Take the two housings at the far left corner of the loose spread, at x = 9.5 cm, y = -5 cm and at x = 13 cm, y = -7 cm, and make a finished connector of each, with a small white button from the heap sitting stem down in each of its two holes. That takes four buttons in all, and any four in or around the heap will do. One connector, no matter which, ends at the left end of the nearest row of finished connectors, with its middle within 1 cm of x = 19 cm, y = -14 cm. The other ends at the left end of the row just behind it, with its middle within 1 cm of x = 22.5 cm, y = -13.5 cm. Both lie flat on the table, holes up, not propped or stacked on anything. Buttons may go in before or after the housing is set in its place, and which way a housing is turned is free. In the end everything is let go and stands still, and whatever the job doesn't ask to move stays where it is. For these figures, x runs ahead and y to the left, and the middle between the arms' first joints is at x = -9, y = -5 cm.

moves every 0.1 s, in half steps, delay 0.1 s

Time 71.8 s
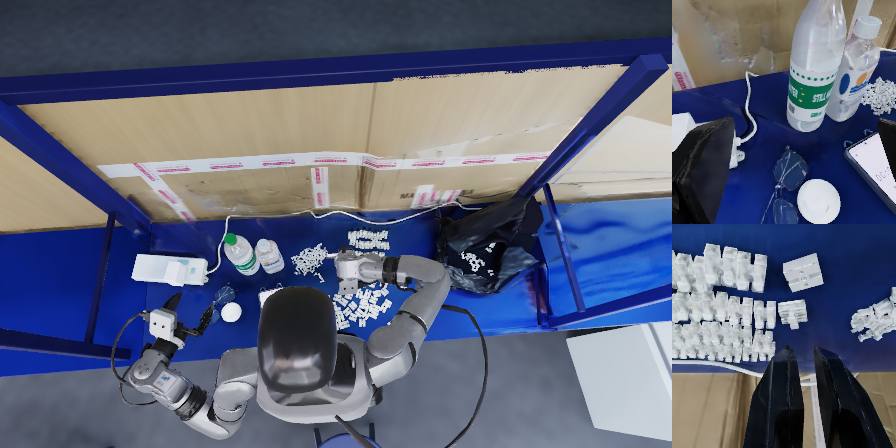C566 R505745333497590543400498496011e548688299 L414716295529532590595498470080e435720230

R481488479450548533500
R478490476449548535500
R474492474449550537500
R474498472447550536500
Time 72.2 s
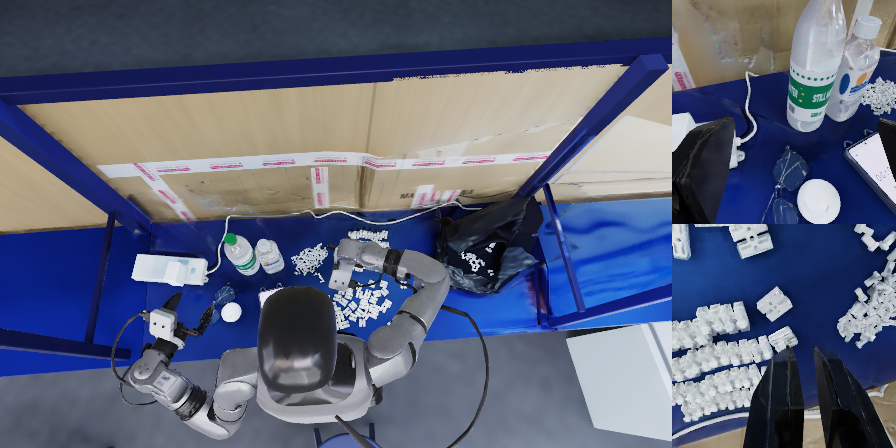C566 R503745329489598517405484527011e547688299 L414716295529532590595498470080e435720230

R472498474447550536500
R474500476449550537500
R474500476449550537500
R473502478449548537500e501538482
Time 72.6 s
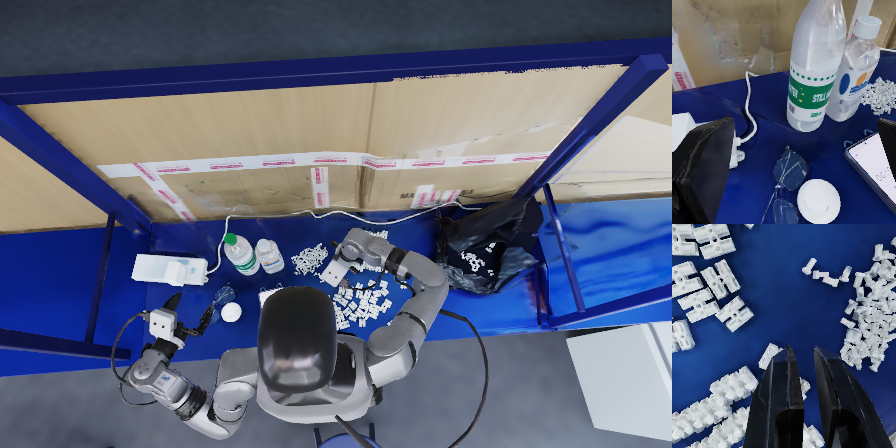C566 R500747322472596492421481559011e547692298 L414716295529532590595498470080e435720230

R471504482449548537500e499542480
R475504488451548535500
R480504493454548533500
R484506495460542531500
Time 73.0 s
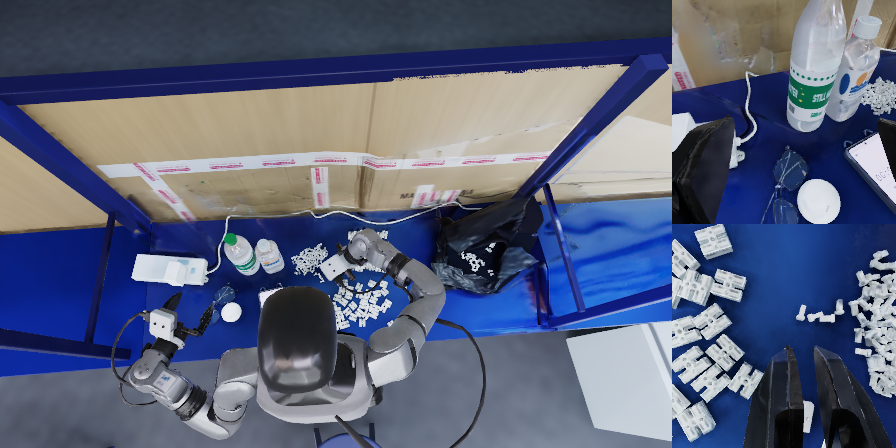C566 R496750317450583476444491583011e547699294 L414716295529532590595498470080e435720230

R486506499464538528500
R488510501476526522500
R490516501485518515500
R494510504493510510500
